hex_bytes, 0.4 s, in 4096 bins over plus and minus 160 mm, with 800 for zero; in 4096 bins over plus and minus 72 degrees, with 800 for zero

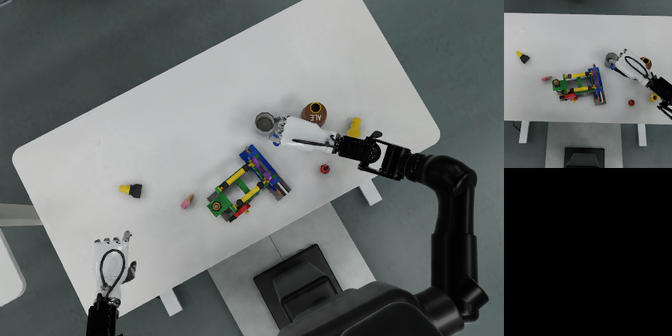R 71 1272 217, -59 76 -26, -81 -55 22, 18, tips -67 136 178, -68 171 195, -65 125 143, -84 131 131, -103 137 120. L -291 1140 -76, 31 93 21, -14 -18 97, 62, tips 37 100 195, 39 192 208, 45 124 155, 66 127 146, 87 134 139. Camera 1395, 0 99 11, 100 0 0

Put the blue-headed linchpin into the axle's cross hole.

8949C976F5F8A398FDFFF80080080080080080080080080080080080080080080080080080080080080049C800800800800800800800800800800800800800800800
